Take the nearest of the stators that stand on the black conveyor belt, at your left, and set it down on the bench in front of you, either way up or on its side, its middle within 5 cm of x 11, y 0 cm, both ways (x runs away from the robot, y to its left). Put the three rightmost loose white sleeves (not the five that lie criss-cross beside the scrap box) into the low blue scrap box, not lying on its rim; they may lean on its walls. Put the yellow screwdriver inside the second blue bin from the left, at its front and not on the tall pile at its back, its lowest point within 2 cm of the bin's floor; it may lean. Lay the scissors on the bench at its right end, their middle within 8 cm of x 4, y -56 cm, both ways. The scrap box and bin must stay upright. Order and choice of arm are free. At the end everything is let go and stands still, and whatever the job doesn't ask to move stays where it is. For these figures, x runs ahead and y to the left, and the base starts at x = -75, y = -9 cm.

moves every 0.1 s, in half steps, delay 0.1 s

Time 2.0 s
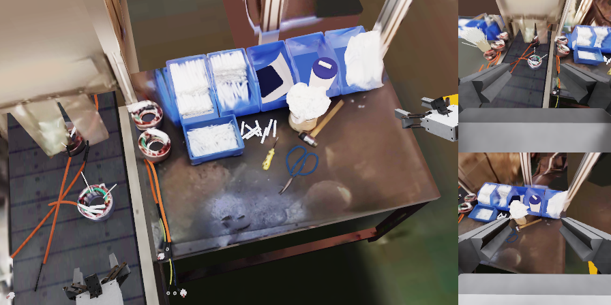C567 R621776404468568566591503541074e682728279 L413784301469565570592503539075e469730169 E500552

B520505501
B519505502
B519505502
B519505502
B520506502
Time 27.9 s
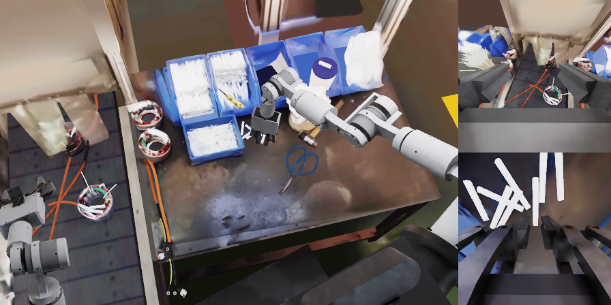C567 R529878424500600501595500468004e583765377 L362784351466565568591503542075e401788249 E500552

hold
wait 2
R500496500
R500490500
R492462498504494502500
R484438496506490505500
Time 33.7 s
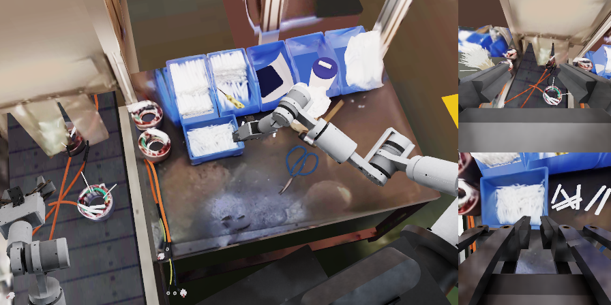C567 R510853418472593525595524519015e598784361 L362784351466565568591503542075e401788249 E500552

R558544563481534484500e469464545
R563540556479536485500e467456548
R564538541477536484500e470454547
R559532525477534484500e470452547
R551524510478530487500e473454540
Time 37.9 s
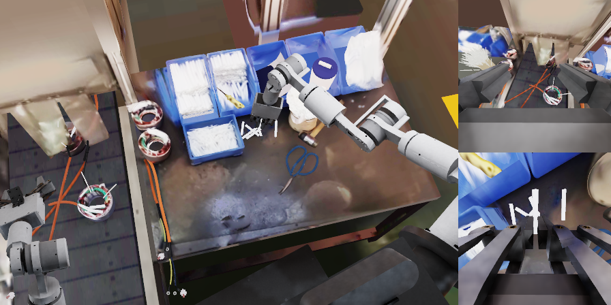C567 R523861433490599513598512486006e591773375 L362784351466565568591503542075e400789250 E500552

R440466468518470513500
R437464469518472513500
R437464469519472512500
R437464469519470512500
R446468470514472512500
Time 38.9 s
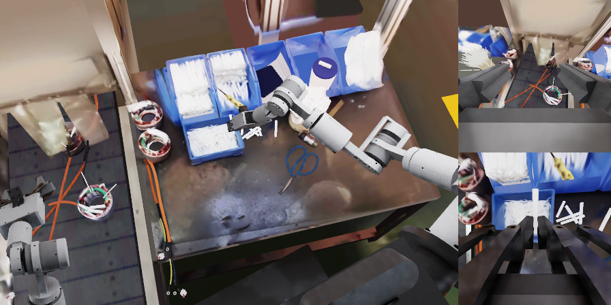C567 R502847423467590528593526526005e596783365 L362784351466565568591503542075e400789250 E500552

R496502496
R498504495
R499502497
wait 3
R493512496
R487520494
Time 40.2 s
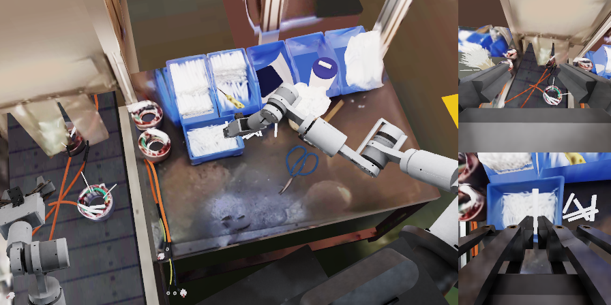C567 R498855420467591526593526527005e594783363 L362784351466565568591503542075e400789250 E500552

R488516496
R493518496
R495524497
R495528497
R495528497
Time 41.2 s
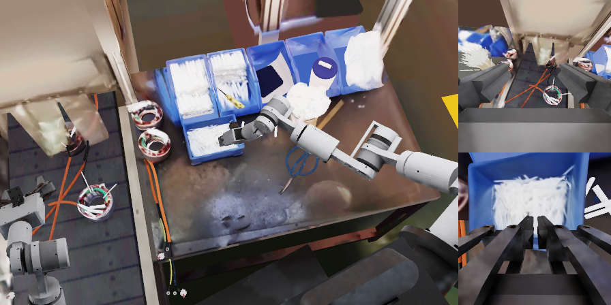C567 R494867418467591526593526527008e590782361 L362784351466565568591503542075e400789250 E500552

R499500502502500501516
hold
hold
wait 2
R503476499
R503450499
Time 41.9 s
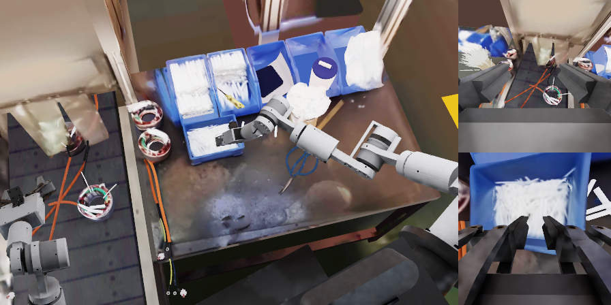C567 R493865418467590527593526527023e591783361 L362784351466565568591503542075e400789250 E500552

R518436496
R534432495
R542448492
R542464492
R525484495
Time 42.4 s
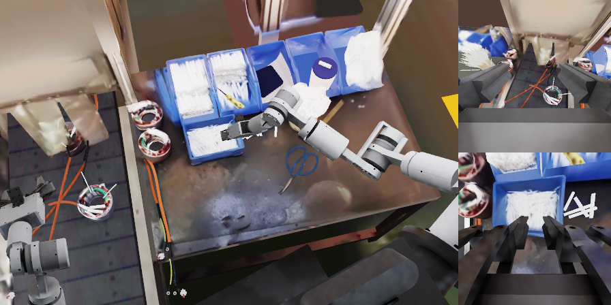C567 R500849416466590527592526528023e595785362 L362784351466565568591503542075e400789250 E500552

R507498499
hold
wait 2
R516510508500506496500e498500499
R556534526500522487500e497504492
R604558543500540478500e497508483
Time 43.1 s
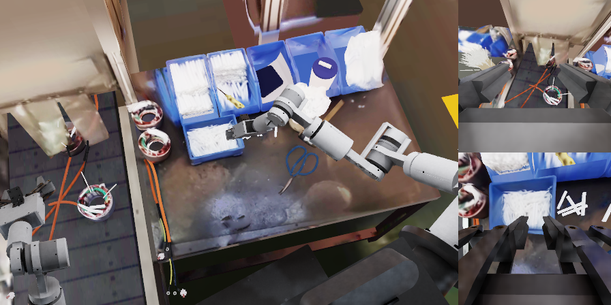C567 R507851419472591530595522520023e597786361 L362784351466565568591503542075e400789250 E500552

R638568547503550472500e500510478
R648562539505552471500e501510476
R632546526506544474500e499508479
R585528514505526482500e498506486
R533510505502510492500e498502495
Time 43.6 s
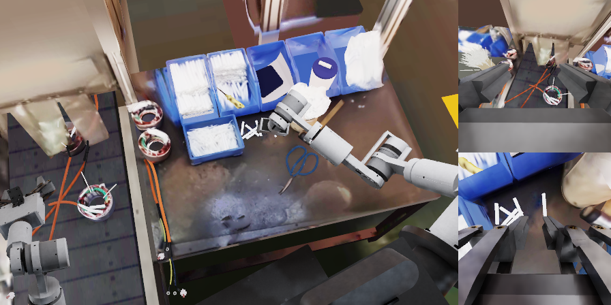C567 R539864428507592538598501481023e597788357 L362784351466565568591503542075e400789250 E500552

R506502501
hold
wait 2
R503510508500498500500
R506520514
R507522517500496500500
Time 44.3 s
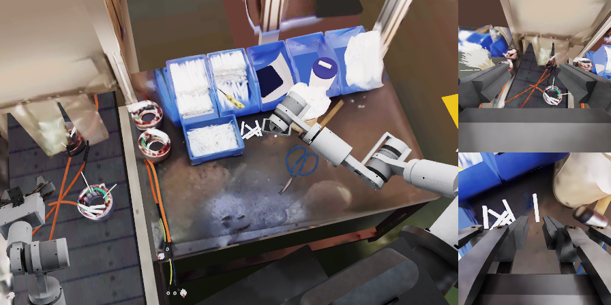C567 R540867429508592538598500480023e597788356 L362784351466565568591503542075e400789250 E500552

R506520514
R506524510
R505528507
R504528509500498500500
R502520505
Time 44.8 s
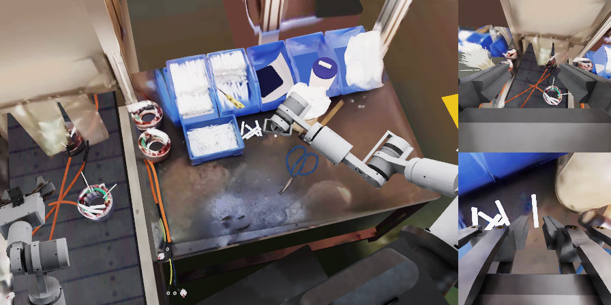C567 R542873432507592538598500482023e598788358 L362784351466565568591503542075e400789250 E500552

R501516503
R499514502
R500512500
R500510500
R500504500
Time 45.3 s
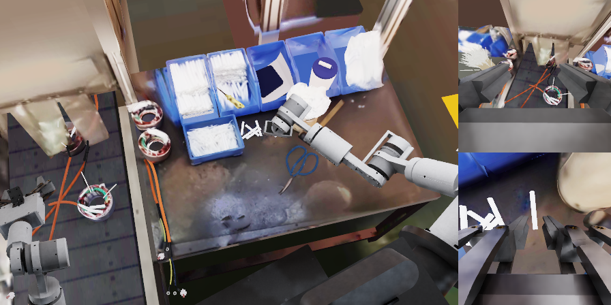C567 R542877432507592537599500483023e598788358 L362784351466565568591503542075e400789250 E500552

hold
R500502500500500500482
R500502500500500500482
R500500500500500500488
hold
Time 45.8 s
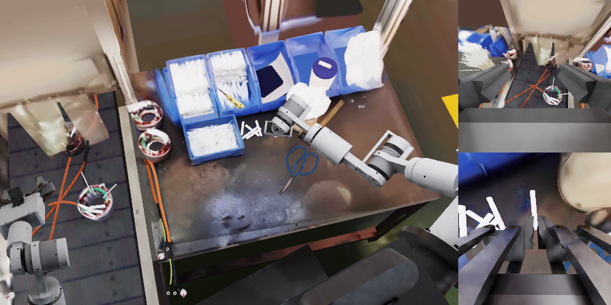C567 R542877432507592538599500483005e598788358 L362784351466565568591503542075e400789250 E500552

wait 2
R500496500
R500490500
R490464497501496503500
R480440495500494504500
R453438487498486508500
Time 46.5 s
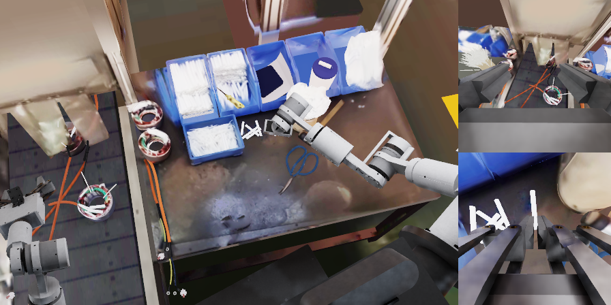C567 R540869431504592538599501485005e598788358 L362784351466565568591503542075e400789250 E500552

R427446481498478513500
R420450477497476514500
R418450477497476514500
R417448478497476514500
R417448478496476516500
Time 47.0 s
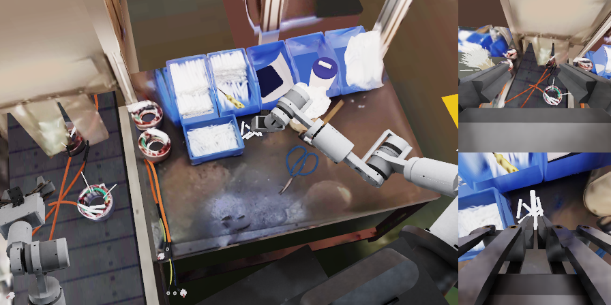C567 R520856426486593535599512507005e596786358 L362784351466565568591503542075e400789250 E500552

R419448479496478516500
R420450477497478514500
R428454479498478513500
R437460484499482511500
R466478492499492506500
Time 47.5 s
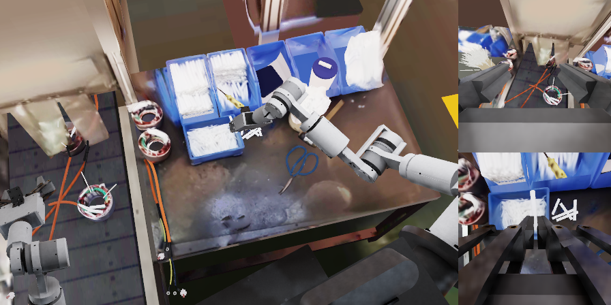C567 R501843421469591528594524526005e592783360 L362784351466565568591503542075e400789250 E500552

R490494497
hold
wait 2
R494512499
R490522497
R488526496
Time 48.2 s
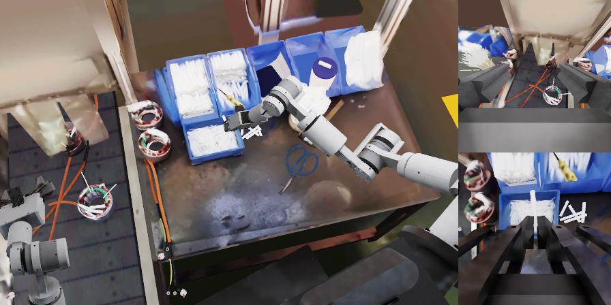C567 R498844420467590527593526526004e590782360 L362784351466565568591503542075e400789250 E500552

R488526496
R488526496
R488524496
R490524497
R488526496
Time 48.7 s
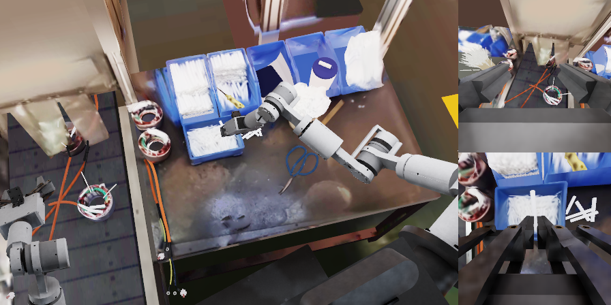C567 R496851419467591527593526527004e589782359 L362784351466565568591503542075e400789250 E500552

R488526496
R488526496
R490526497
R488528496
R490520497
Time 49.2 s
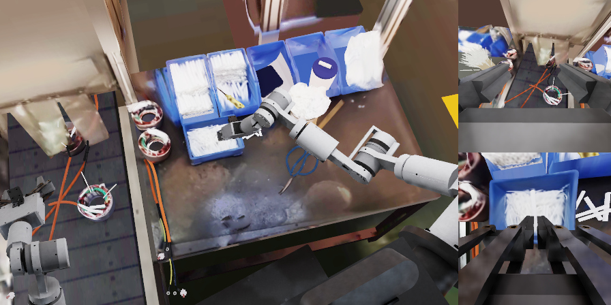C567 R493858419467591527593526527004e587782358 L362784351466565568591503542075e400789250 E500552

R494520499
R496526500
R498530499
R498528499e503498508
R496528498e502498510
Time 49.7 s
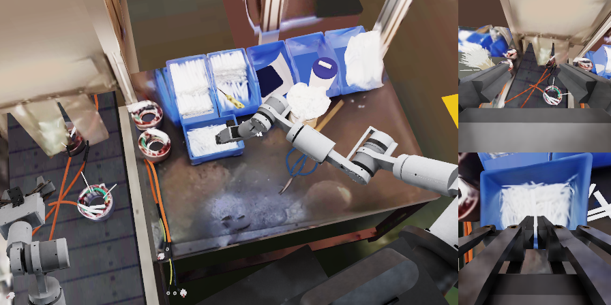C567 R491865417467591527593526527004e586781358 L362784351466565568591503542075e400789250 E500552

R496520498
R499510502500500500517
R497502501500500500517
R498500499500500500513
hold
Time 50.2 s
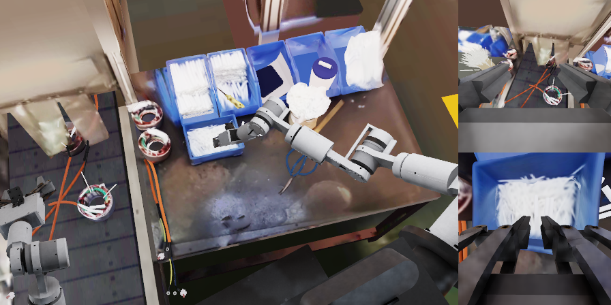C567 R491867418467591527593526527019e586781359 L362784351466565568591503542075e400789250 E500552

hold
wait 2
R502476501
R503450499
R517436497500500500524
R535434493500500500524
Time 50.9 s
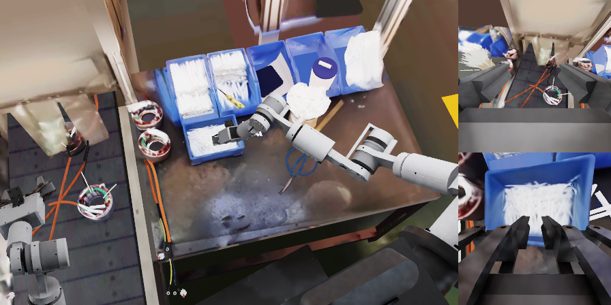C567 R491857418467590527593526528025e587782359 L362784351466565568591503542075e400789250 E500552

R542450492500500500517
R543464490
R525482495
R507498499
hold
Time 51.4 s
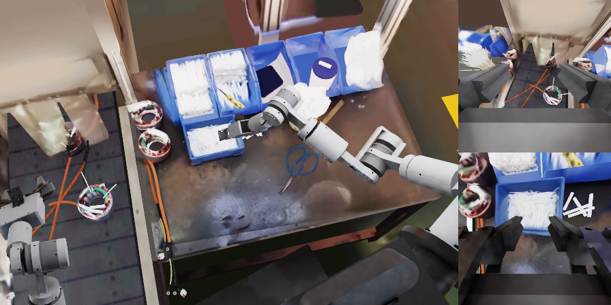C567 R498848416467590527593526527042e593786358 L362784351466565568591503542075e400789250 E500552

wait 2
R523510494495508497500e506508492
R581532476484532492500e519522467
R656558453472560484500e534538437
R713572433466580478500e546544418
R737566421466586474500e551540414
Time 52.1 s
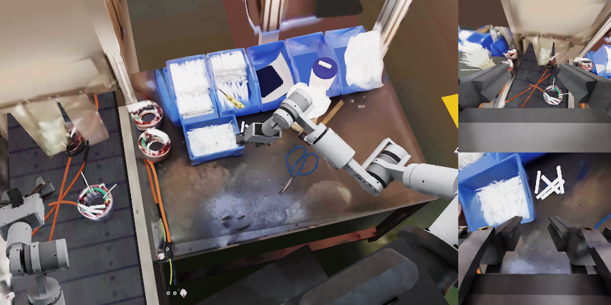C567 R527858408485597520597518484042e598790350 L362784350466565568590503543075e400789250 E500552

R718550420472578472500e543530425
R645530439481552479500e527518451
R559512472493520492500e511508479
R512502495
hold
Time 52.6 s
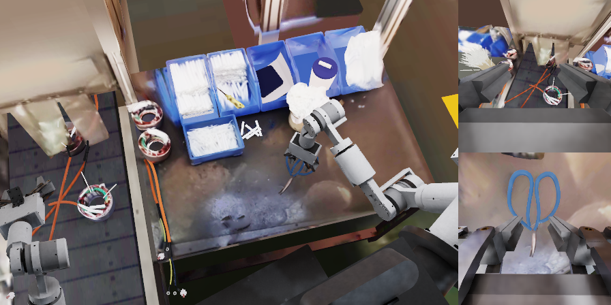C567 R560866396505600508584500446042e605795337 L362784351466565568591503542075e400789250 E500552

hold
hold
R503510508
R506518514
R509522518
R511520519
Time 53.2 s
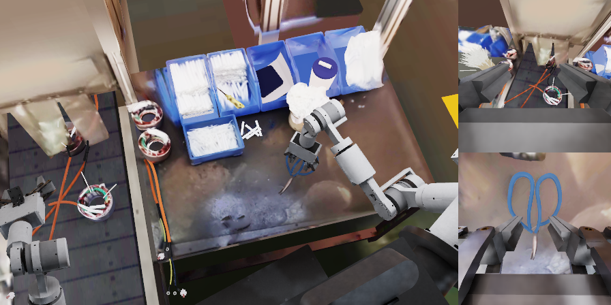C567 R560868398505600508584500446042e606795338 L362784351466565568591503542075e400789250 E500552

R508514515e516502517
R505518512e516502517
R506524510
R506528510
R504526509
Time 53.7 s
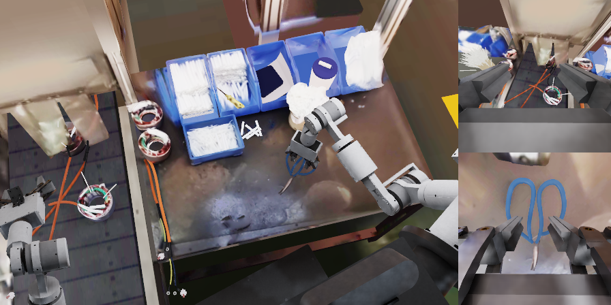C567 R562873401505600508584500446042e609796341 L362784351466565568591503542075e400789250 E500552

R502520505
R501516503
R502512501
R500510500
R500506500
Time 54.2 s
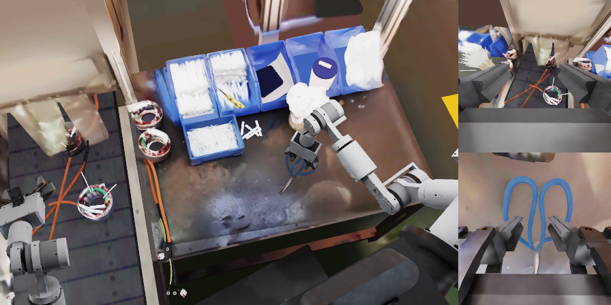C567 R562877402505600508585500447042e609796341 L362784351466565568591503542075e400789250 E500552

hold
R502502501500500500460
R500502500500500500460
R500500500500500500469
R500500500500500500470
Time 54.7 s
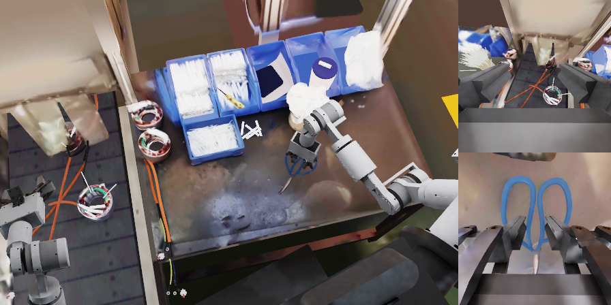C567 R562877402505600508584501447031e609796341 L362784351466565568591503542075e400789250 E500552

R500502500500500500470
hold
R500494500
R500488500
R512466499
R523446498
R548444497e538508504
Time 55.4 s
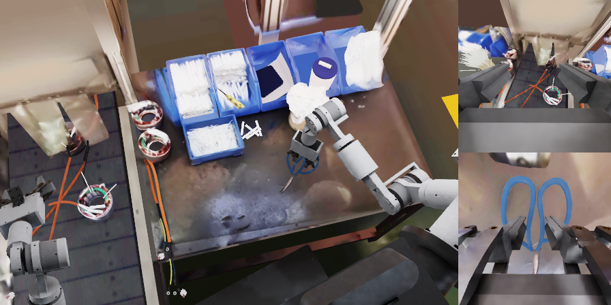C567 R563870402505600508584501446031e611796342 L362784351466565568591503542075e400789250 E500552

R569448497e555512503
R569458497
R557464498
R532482498
R509496500
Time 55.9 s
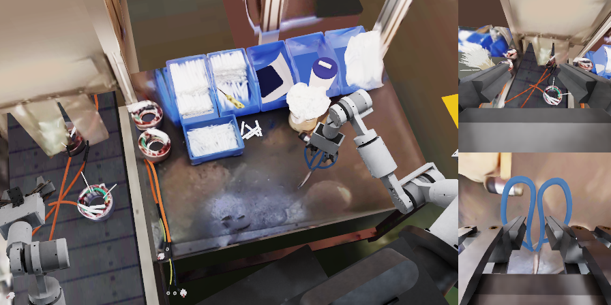C567 R578860402505600508584501446031e620798342 L362784351466565568591503542075e400789250 E500552

R500500500
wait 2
R525514499497500501490e519504494
R593540502494500504490e563508478
R678560507492500503490e615510459
R745556513e648500447
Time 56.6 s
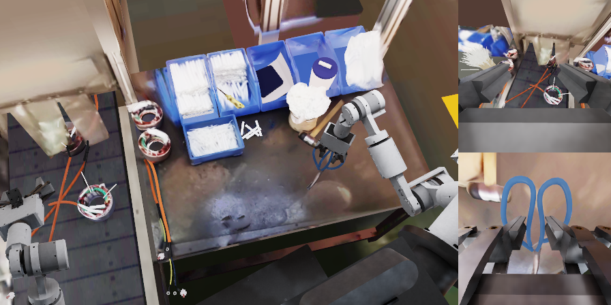C567 R595867402503600504585500448031e632798338 L361784350466565568590503543075e400789250 E500552

R770532517503504499490e657486443
R747506518509504496490e637476447
R664494512507502495490e589480467
R568496503e535490489
R513498502
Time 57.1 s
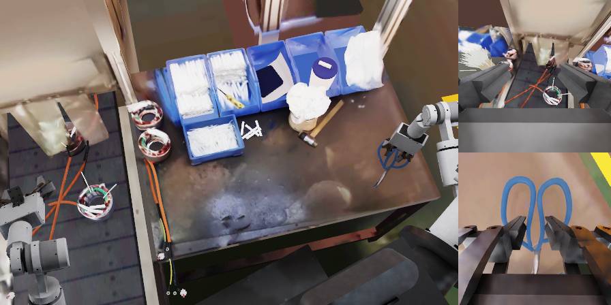C567 R646870404505600507584500445031e660795327 L363784352467565568591503542075e400789251 E500552

hold
hold
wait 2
R500514500
R500526500
R500530500
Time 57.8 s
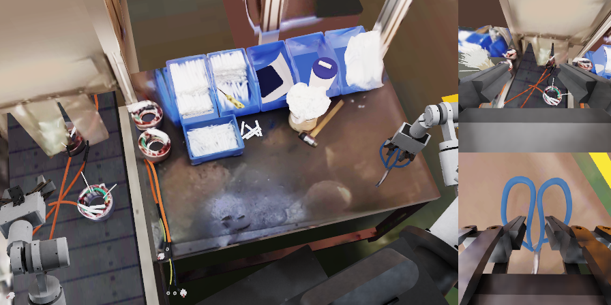C567 R646872405505600508584500446031e660795327 L362784352467565568591503542075e400789251 E500552

R500526500
R500520500
R500516500
R500510500
R500506500
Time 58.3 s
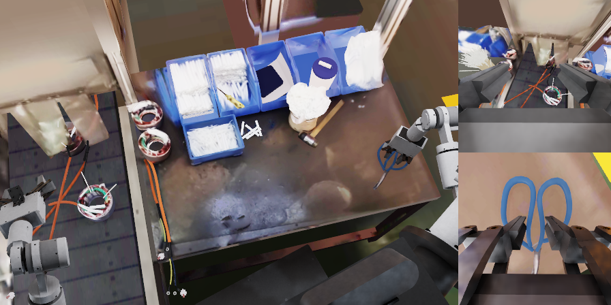C567 R646876405505600508584500446031e659795326 L362784352467565568591503542075e400789251 E500552

R500504500500500500514
R500502500500500500514
R499502502500500500513
R499502502500500500506
hold
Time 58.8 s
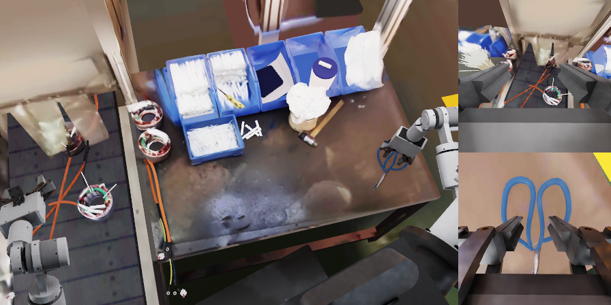C567 R646877405505600508584500446042e660795326 L362784352466565568591503542075e400789251 E500552

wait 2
R500496500
R498490499
R500460500
R500432500
R499414502
R499406502
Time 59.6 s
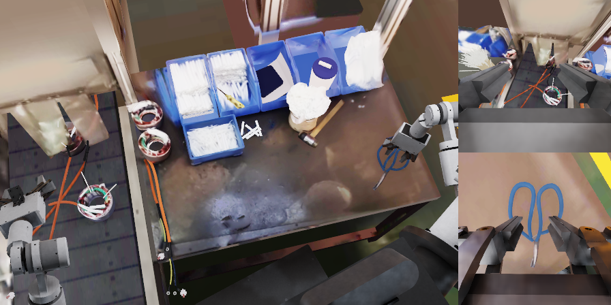C567 R645865404505600507584500446042e661795329 L362784352466565568591503542075e400789251 E500552

R501414503
R501426503
R499460502
R499490502
hold
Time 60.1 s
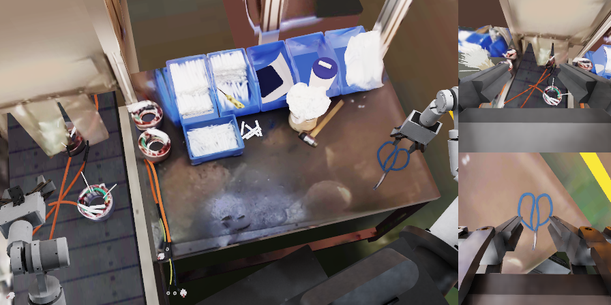C567 R646850405505600508584500447042e663793334 L362784352466565568591503542075e400789251 E500552

hold
L499504502e501500503
L497514510497498496500e503500508
L498526521497494492500e504496520
L497536532495490488500e505496525
L497548541494490486500e509492536
L500558549493488483500e512492539
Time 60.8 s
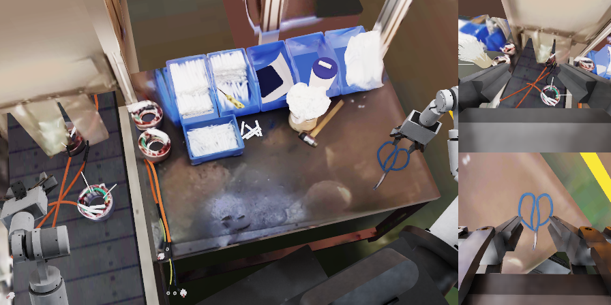C567 R645850405505600508585500447042e663793334 L362792358468570564588497547075e401788256 E500552

L505570552490486479500e513488545
L508574555488484479500e516484553
L514578556488482480500e517482555
L520584555486482479500e519480556
L526586551486482479500e520476557
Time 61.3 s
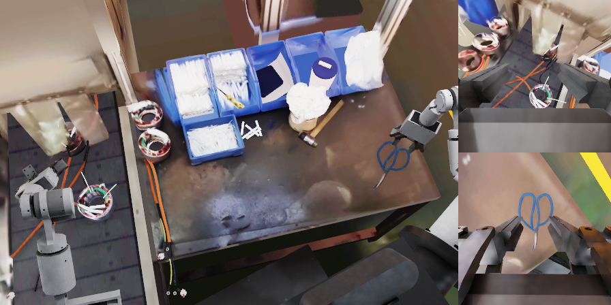C567 R645850405505600508585500447042e663793334 L365813371474583550578487562075e405783269 E500552

L532586547486482479500e522474558
L537586541483482480500e524470559
L543584535482482482500e523466561
L546578528483482485500e523466556
L547574517482482487500e523464552
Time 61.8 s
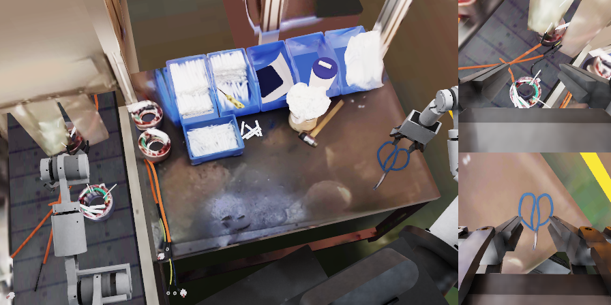C567 R645850405505600508585500447042e663793335 L375836381482593532562485577075e411776284 E500552

L548566511481484488500e524462550
L546558505483486489500e523464547
L546552498484486492500e522466540
L540546491485486495500e521468535
L534538490487490496500e517472529
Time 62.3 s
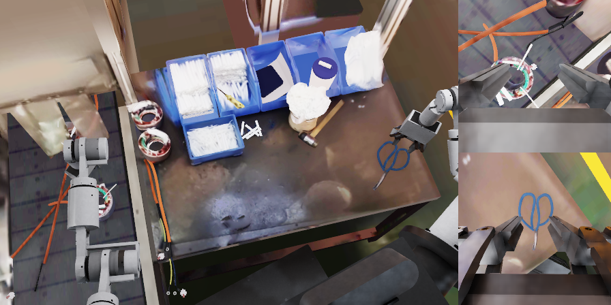C567 R645850405505600508585500447042e663793335 L387852380487598514549494587075e417767295 E500552

L530530490490492497500e515476523
L525522490492492498500e513482518
L519516489494494499500e509486513
L509506496e504490509
L503504499e502494505
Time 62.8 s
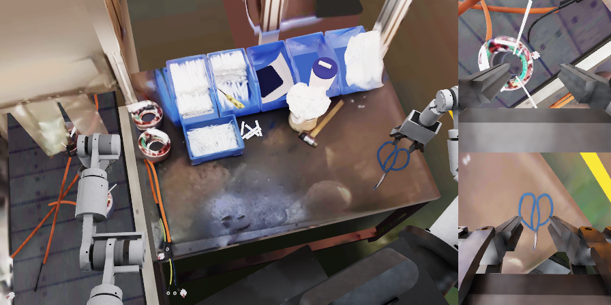C567 R645850405505600508584500446042e663793334 L392858378488599507544499590075e419762299 E500552

hold
hold
hold
hold
L494508495498498499473
L489518490498498499473
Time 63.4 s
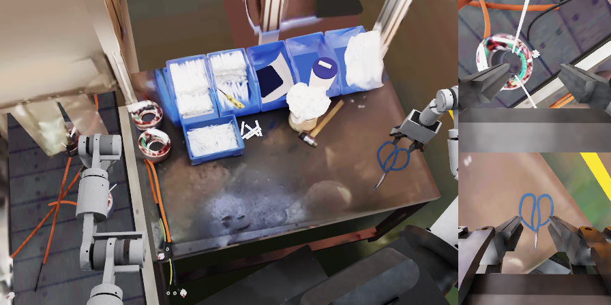C567 R645849405505600508584500446042e663793334 L393859378488599506544500590067e420762299 E500552

L489520490500498500481
L488522487
L487522489500496500500
L492516489
L497516496
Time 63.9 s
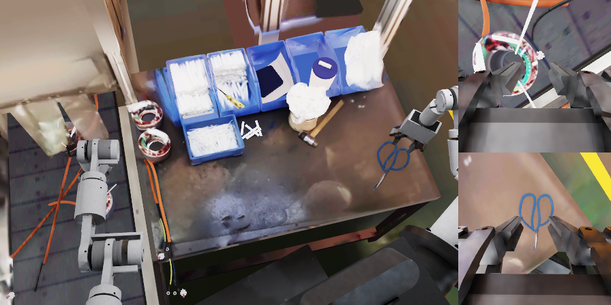C567 R645850405505600508584500446042e663793334 L390864375488599506542499591046e419761299 E500552

L500524500
L500526500
L500526500
L499526502
L499520502
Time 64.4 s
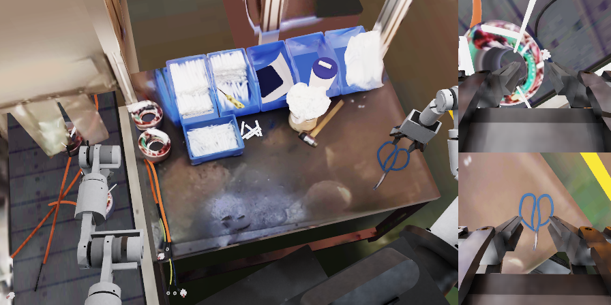C567 R645850405505600508584500446042e663793334 L390872375488599506542500591046e419759301 E500552

L498510504
L499508502
L500504500500500500460
L502498501500500500460
L501498503500500500464
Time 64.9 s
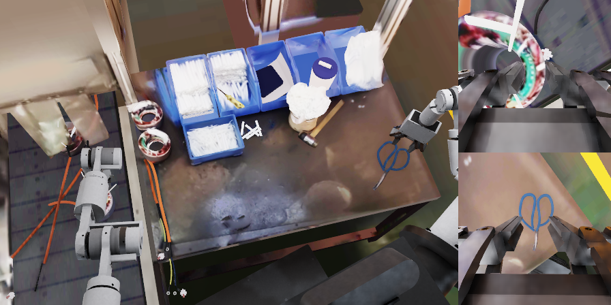C567 R645850405505600508584500446042e663793334 L389874375488599506541500591026e419754304 E500552

L500500500500500500474
L499498502500500500474e499510493
L500500500500500500474e500512491
L502492501
L500486500
